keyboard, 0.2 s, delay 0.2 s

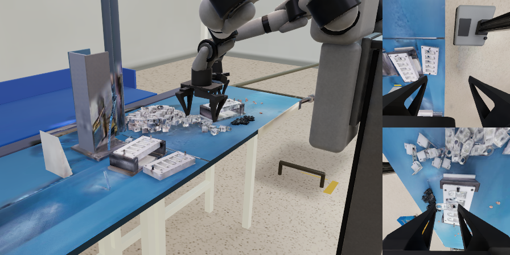R 110 435 1471, 11 98 -14, -59 18 79, 43. L 30 356 1010, 0 100 -1, 82 0 -57, 89. Camera 537, 0 36 93, 100 -1 0

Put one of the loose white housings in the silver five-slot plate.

R> a3 f2 w3 x11 L> x1
